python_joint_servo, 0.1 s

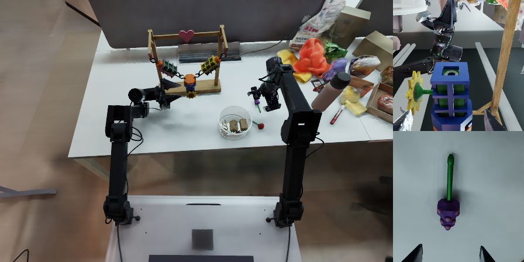R joints 0 134 125 -61 -5 168, 542 -278 72, 30 8 -95, -25 97 1, 46. L joints -2 152 101 91 82 141, 522 113 131, 7 -99 9, 100 7 -2, 60. Camera -95 13 865, 48 2 -87, 1 -100 -1
right.servo_j([-0.008, 2.341, 2.188, -1.072, -0.087, 2.931])
right.gripper.move(0.046)
left.servo_j([-0.041, 2.653, 1.762, 1.595, 1.438, 2.456])
left.gripper.move(0.060)

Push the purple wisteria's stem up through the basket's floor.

right.servo_j([-0.010, 2.349, 2.195, -1.088, -0.081, 2.934])
left.servo_j([-0.041, 2.653, 1.762, 1.596, 1.438, 2.456])
left.gripper.move(0.059)
